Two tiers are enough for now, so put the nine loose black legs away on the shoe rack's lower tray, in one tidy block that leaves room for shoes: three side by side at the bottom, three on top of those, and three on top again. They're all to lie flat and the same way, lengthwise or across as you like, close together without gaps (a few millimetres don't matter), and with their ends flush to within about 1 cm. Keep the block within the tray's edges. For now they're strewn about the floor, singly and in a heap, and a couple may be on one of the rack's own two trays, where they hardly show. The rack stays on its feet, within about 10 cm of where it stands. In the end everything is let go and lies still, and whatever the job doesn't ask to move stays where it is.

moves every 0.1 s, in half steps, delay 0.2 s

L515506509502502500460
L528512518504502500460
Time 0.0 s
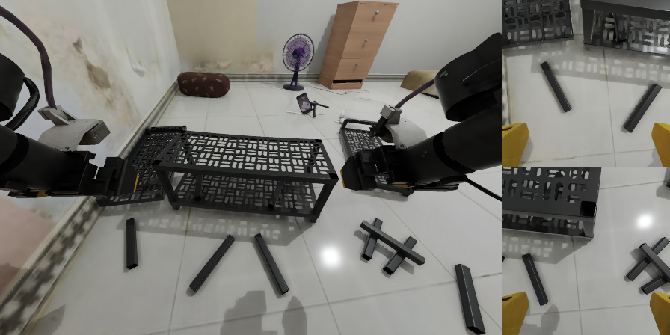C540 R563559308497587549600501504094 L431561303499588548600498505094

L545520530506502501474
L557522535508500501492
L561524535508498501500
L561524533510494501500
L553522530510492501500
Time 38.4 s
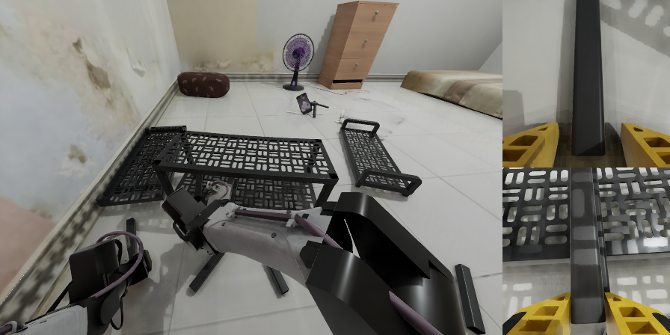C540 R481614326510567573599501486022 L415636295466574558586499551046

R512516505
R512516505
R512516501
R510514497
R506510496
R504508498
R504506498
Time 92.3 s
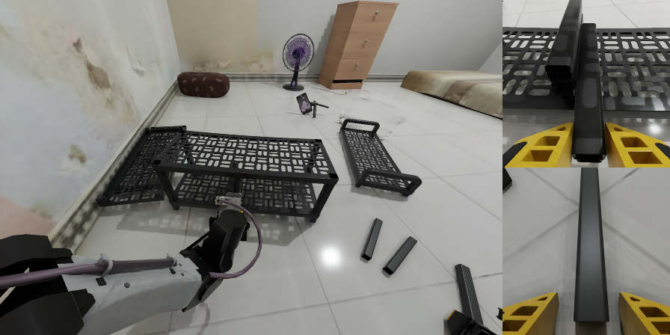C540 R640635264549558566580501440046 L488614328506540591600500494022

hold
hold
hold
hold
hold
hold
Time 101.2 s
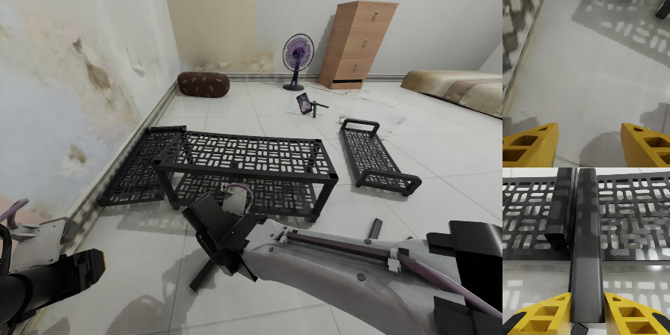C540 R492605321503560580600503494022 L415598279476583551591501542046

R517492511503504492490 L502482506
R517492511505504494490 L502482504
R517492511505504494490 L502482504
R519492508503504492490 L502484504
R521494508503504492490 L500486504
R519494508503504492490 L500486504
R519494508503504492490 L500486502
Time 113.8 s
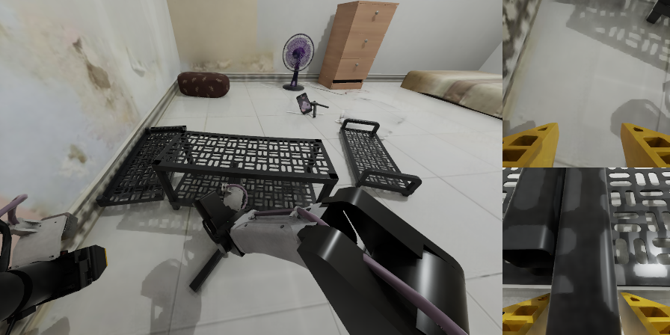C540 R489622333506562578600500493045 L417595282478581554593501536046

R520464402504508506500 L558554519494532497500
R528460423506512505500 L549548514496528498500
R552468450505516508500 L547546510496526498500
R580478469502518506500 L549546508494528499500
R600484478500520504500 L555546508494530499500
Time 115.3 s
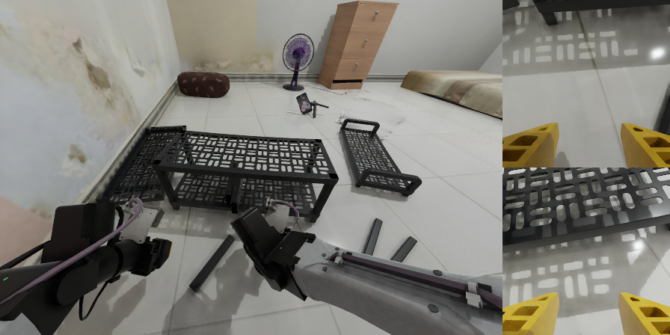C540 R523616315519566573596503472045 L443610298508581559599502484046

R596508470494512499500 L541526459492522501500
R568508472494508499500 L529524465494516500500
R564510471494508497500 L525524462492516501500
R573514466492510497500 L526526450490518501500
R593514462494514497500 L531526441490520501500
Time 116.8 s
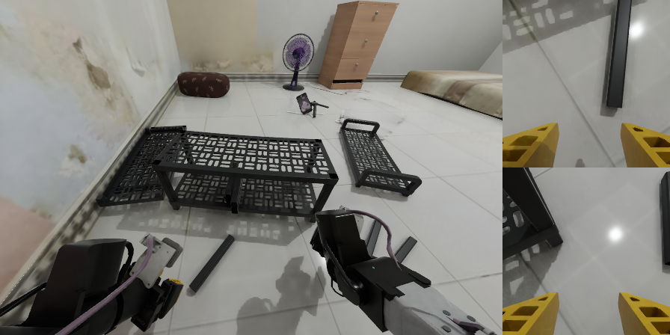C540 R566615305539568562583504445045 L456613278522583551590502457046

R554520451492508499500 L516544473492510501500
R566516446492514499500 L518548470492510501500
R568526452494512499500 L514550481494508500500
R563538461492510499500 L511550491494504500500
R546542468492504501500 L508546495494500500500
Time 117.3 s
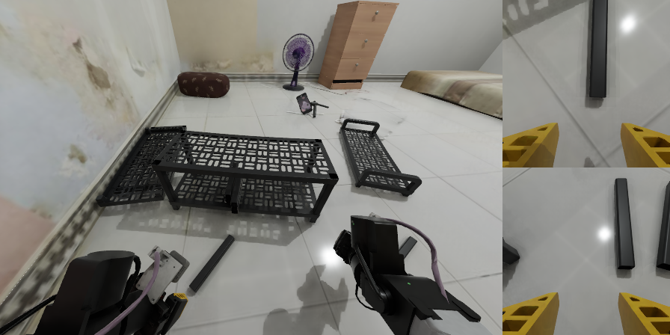C540 R580614299547568557575503434045 L459618275527584548586502449046

R527548482492498501500 L506544498492498503500
R515554493492496503500 L504544498490496503500
R507556493490494503500 L500544496490494503500
R499548488490494505500 L495540492490492505500
R497542488492496503500 L494536495490494505500
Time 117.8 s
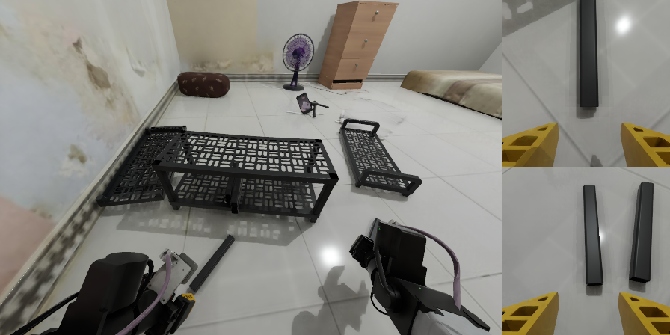C540 R590619299551567554572502431045 L462622276529583548584501446046

R497538490494496502500 L494536497492494505500
R497540488492498503500 L494536495492494505500
R497540486492498505500 L493536493492494505500
R497538488494498504500 L494534495492494505500
R497538486494498504500 L494536495492494505500
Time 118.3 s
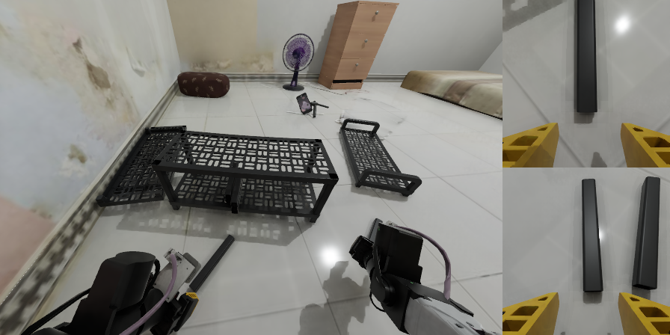C540 R592622300550567554573501431045 L463623277529583547584501446046

R493536485494498504500 L493536493492494505500
R491532483494498502500 L493532491492496505500
R489526483494498502500 L491528489492496505500
R488524481494498502500 L491526489492496505500
R488522481494498502500 L491526491494496504500
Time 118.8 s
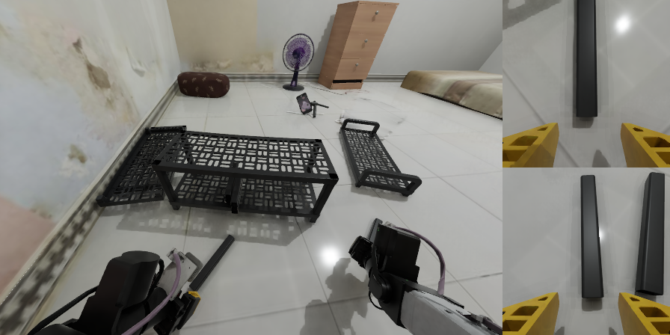C540 R593625301550567554573501431045 L464625278529583547584501447046

R488522481494498502500 L491526491494496504500
R489522483494498502500 L491526491494496504500
R489522483494498504500 L491526491494496504500
R489522483494498504500 L491526491494496504500
R489520483496498502500 L493520491494496502500
R491520483 L496510494
R490520481494498502500 L498504498
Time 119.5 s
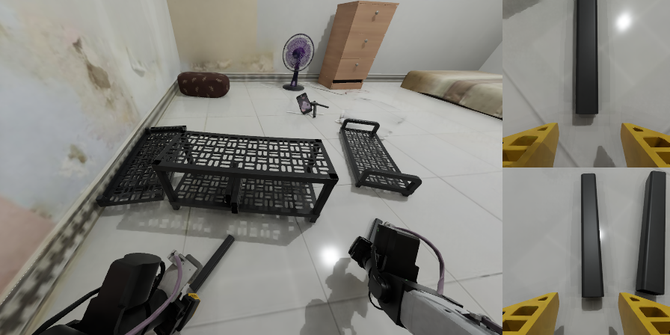C540 R593625301550568554573501432045 L463628277527585546585501447046

R490520481494498502500
R490520481494498504500 L498504498
R488520481494498504500 L498504498
R489520483 L498504498
R489520483
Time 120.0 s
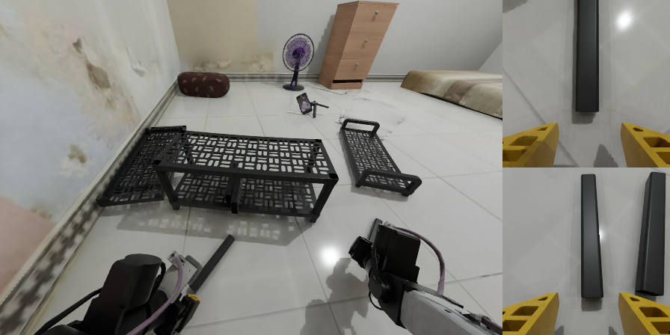C540 R593625301550567554573501432045 L463628277527585546585501448046

R489520483
R489520483
R489520483
R491518483
R493510489
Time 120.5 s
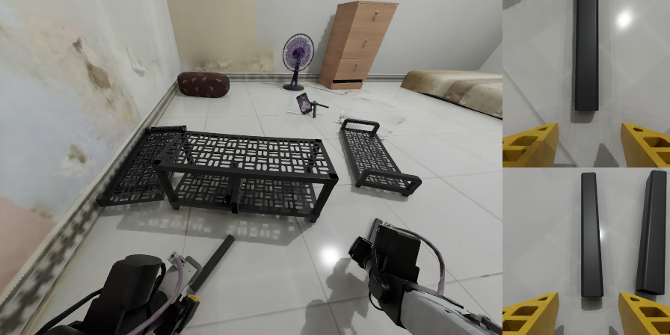C540 R592626300549568554573501432045 L463628276527585545585500448046

R498502496
hold
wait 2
L503508508
L505518514
L507526515
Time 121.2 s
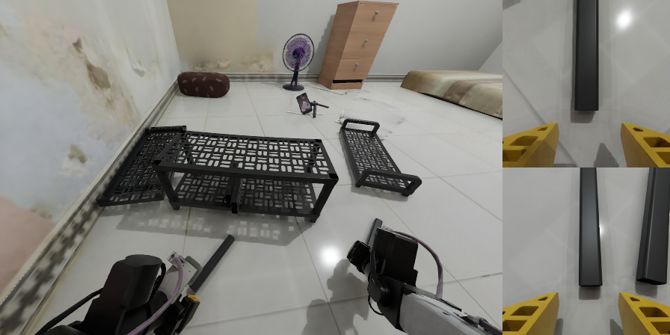C540 R592628299548570553574500432045 L463628277527584546585501448046

L507528509496502502500
L504520506
L504516504
L506514505
L506514505
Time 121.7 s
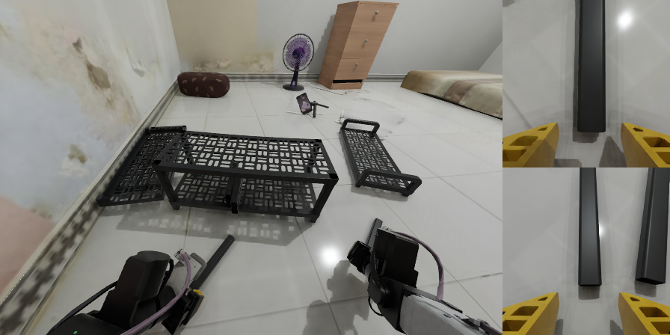C540 R592627299548570553574500432045 L464633280527585546585501448046

L506516505
L506514505
L504512504
L504508502
L502504502
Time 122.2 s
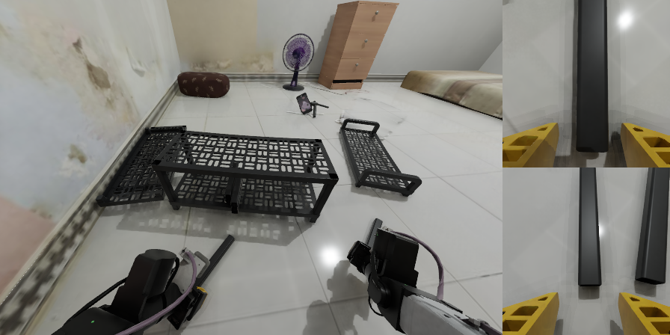C540 R592627299548570553574500432045 L465635282527585545585501448046

hold
hold
hold
hold
L502500500500502500460
L502500500500502500460
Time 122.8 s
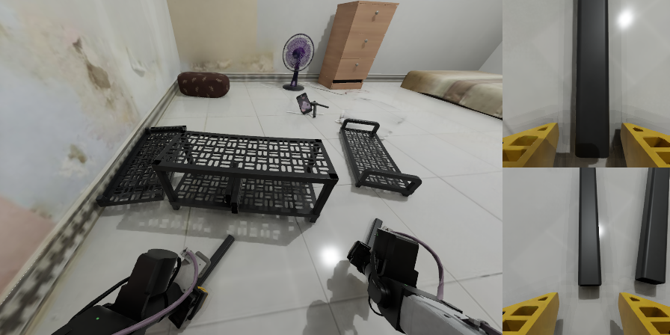C540 R592627299548570553574500432045 L465636282527585545585501448046

L502500498500502500478
L502500498500502500480
L502500498500502500480
L502500498498502500480
L502484500
L502468502
L511438507
L519416514500500500490
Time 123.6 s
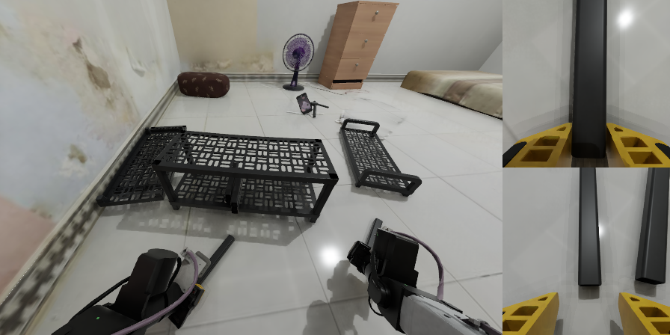C540 R592627299548570553574500432045 L465635281526586543585500448022

L543410535504496498490
L561412553506490496490
L564428551502484496490
L562444549498478498490
L563448553498474498490
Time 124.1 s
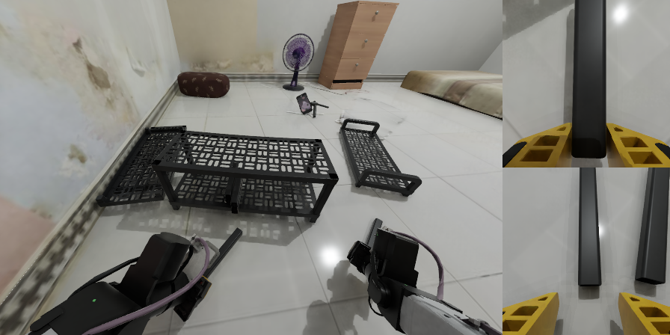C540 R592627299548570553574500432045 L474623284527588539584499445022

L565442559502472496490
L546452548504474496490
L542458553506470498490
L547460562506468500490
L556458574506464500490
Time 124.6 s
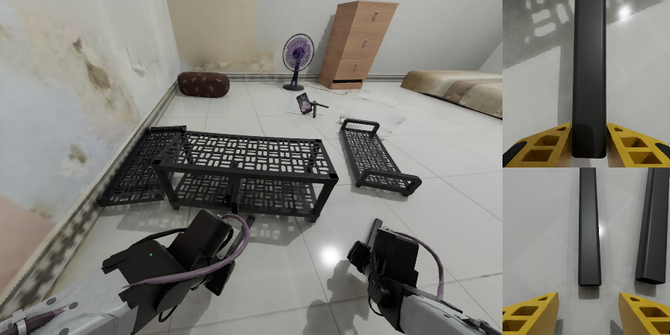C540 R592627299548570553574500432045 L485618291522590539590498456022

L539462559508470499490
L534470565510468497490
L534474573510464499490
L534478575510466499490
L532478574512468499490
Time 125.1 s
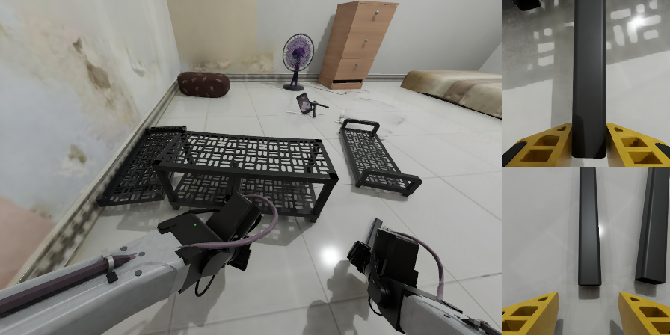C540 R592627299548570553574500432045 L494616303513589543596500472022

L526478568514468497490
L523478560512474497490
L514484553512478497490
L510486549512484497490
L506488548510486499490
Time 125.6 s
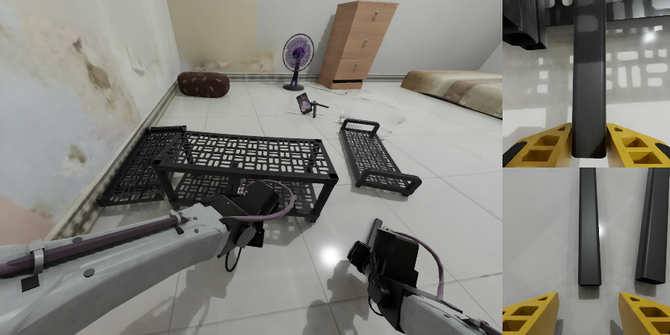C540 R592627299548570553574500432045 L499616313505588547599501488022

L504486544510488499490
L503484538510492499490
L499484536508492497490
L495484537508494497490
L493486539508494497490
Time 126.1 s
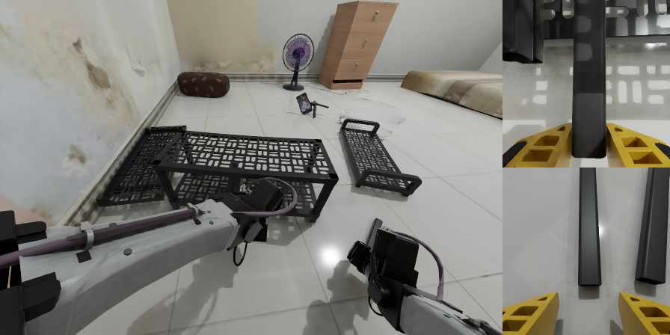C540 R592627299548570553574500432045 L500618316503587548600501491022

L495488537508496499490
L496488530506496500490
L498486526
L500482524506498500490
L502482524506498500490
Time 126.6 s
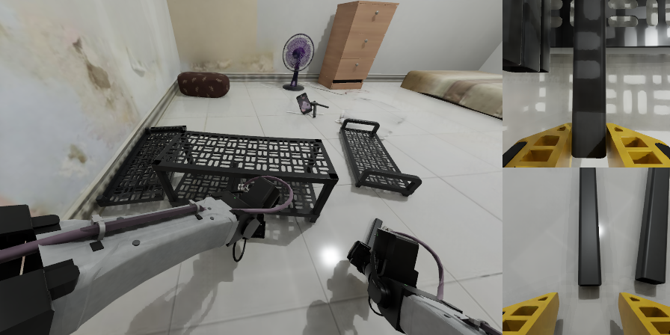C540 R592627299548570553574500432045 L499619318502587549600501494022

L502482524506498500490
L502482524506498500490
L502480524506498500490
L502480524506498500490
L499484518
L497490514
L497490514
L497492510
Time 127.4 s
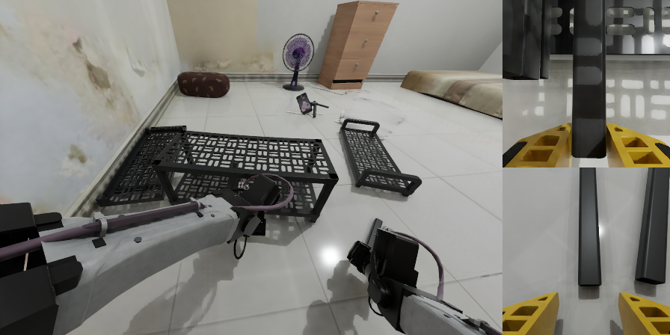C540 R592627299548570553574500432045 L500618320503586550600500494022

L499492508
L497492508
L497494506
L496496504
L498496504
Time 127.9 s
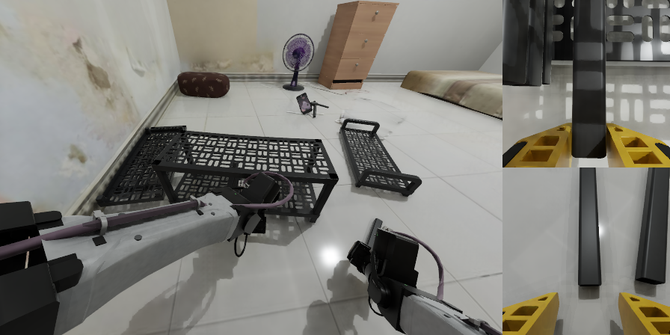C540 R592627299548570553574500432045 L500617321503586551600500495022

L498496502
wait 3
R506508505500500500494 L490504505
R511514511500500498494 L485508509
R513528513 L479512512502502500490
R511536509494498500500 L479518510
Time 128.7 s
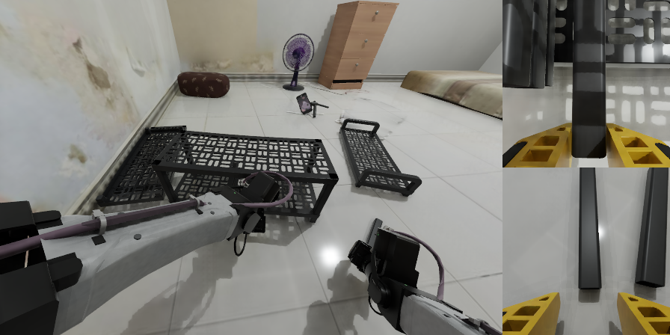C540 R593627300549568555573501432040 L498617322502586551600501495022

R506530503494498502500 L482522497
R504526502494496502500 L483528489494504500490
R504524504496496502500 L487528491496504498490
R502526504494496502500 L487528493494504499490
R500528504494496502500 L487530491494504499490
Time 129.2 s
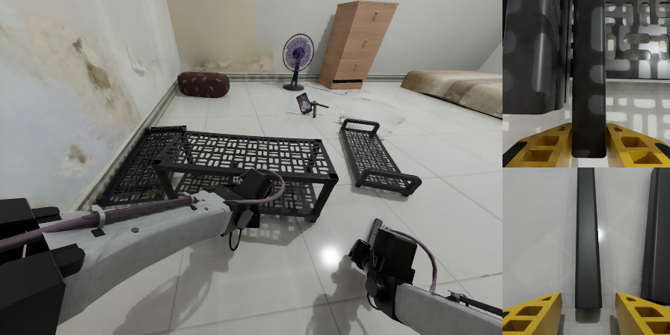C540 R596630302550567555573501432040 L495618326502584555600500496022

R502524506 L491530491494504499490
R502522504 L493532489492504499490
R500520502 L495532486492504499490
R500514502 L497530484492502499490
R500512500 L497528482492502501490
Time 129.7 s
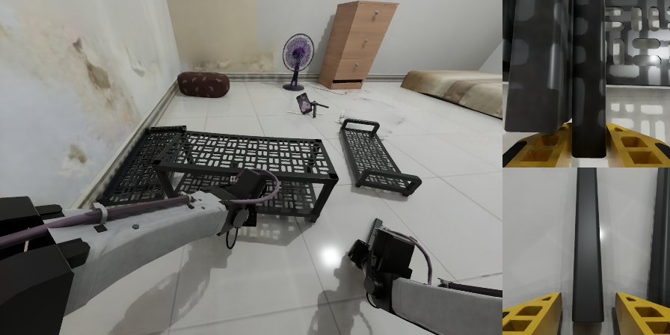C540 R596633303549568555574501433040 L494619328502583555600500495022

R500508500 L497528482492502501490
R498508500 L497528482492502501490
R498508500 L497528482492502501490
R498508500 L497526482492502501490
R498508500 L497526482492502499490
R498508500 L497524484494502499490
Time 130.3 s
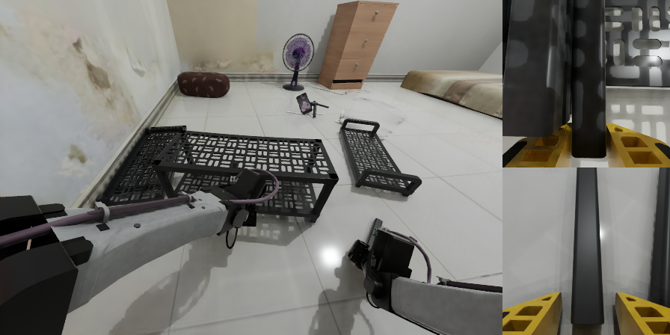C540 R596634303549568555574500433040 L494619328502583555600500495022

R498508500 L497522486494502499490
R498504502 L499518488
L499514490
L499514490
L499514490
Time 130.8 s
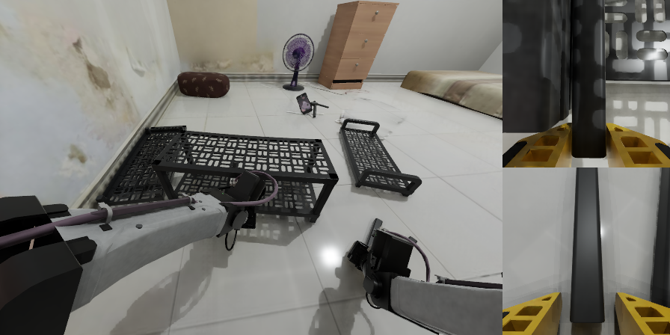C540 R596635303548569554574500433040 L493620327502584554600500495022

L499514490
L499510492
L502506496
hold
R502498502
hold
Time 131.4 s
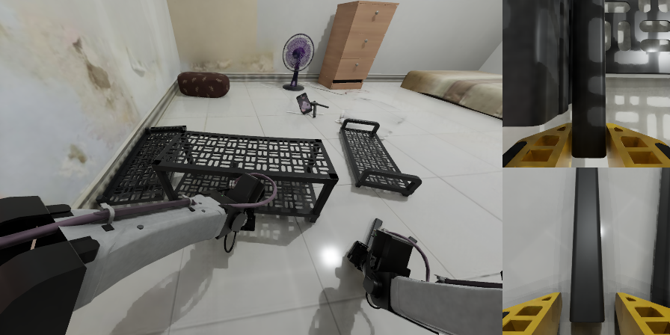C540 R596635303548569554574500433040 L493622326503585553600500494022

R502498502
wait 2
R500498502500500500460 L500500500500500500526
R500498502500500500460 L500500500500500500526
R500498502500500500479 L500500500500500502520
R500498502500500500479
R502498502500500500479
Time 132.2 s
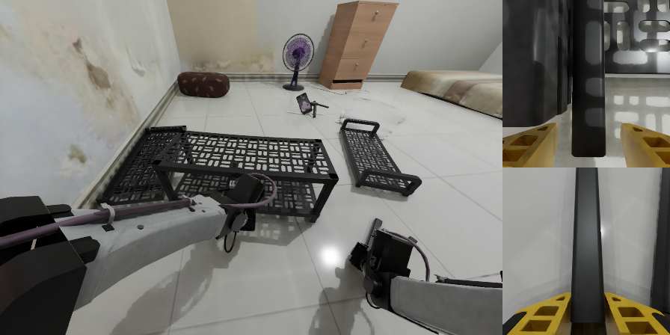C540 R596635303548569554574500433022 L493622326503585553600500494046

R502498502
R500484504 L499494484
R500472504 L497488468
R496452502 L493478442
R492436505504498500490 L496456428
R472432506504494500490 L486438429508496495500
R453430510504488500490 L472436434508492495500
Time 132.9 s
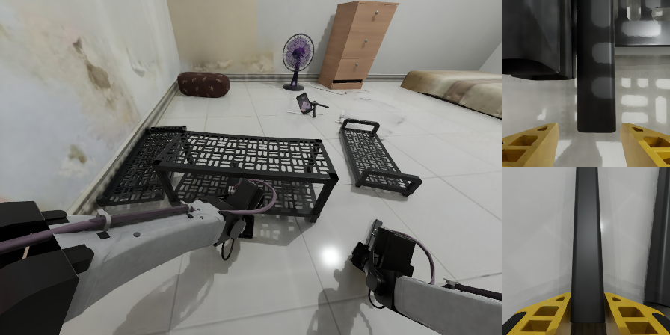C540 R595632300546573550575498433022 L492623317502587549600502493046

R451440510506488500490 L465448447506490496500
R448450500504490502490 L451456466506488496500
R441458493502488502490 L434462479506488498500
R431462488500486504490 L420464483504488498500
R455464496506494501490 L439470489504492498500
